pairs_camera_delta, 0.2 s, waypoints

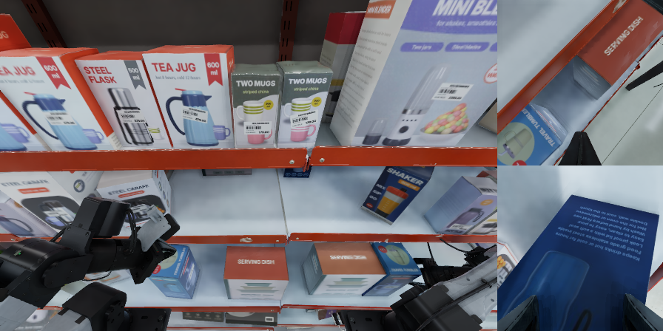R 585 401 681, -48 39 79, -1 89 -45, 55. L -196 216 459, 48 33 81, 68 44 -58, 0. Camera 883, -1 -77 -64

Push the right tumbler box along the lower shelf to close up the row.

R: position x=+0 y=+1 z=+3 rotation rx=+0.5 ry=-0.1 rz=-0.5 grip=+1 | L: position x=+0 y=-7 z=-4 rotation rx=+1.5 ry=+0.3 rz=+0.2
